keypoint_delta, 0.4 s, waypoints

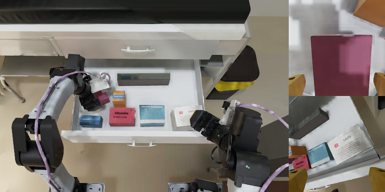R 202 671 176, -17 77 61, 84 44 -31, 74. L -202 856 331, 23 97 10, 40 0 -92, 79. Camera 920, 1 93 36, 100 -1 0

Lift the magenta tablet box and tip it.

R500500500496498501504502499 L504505501500500495499500504
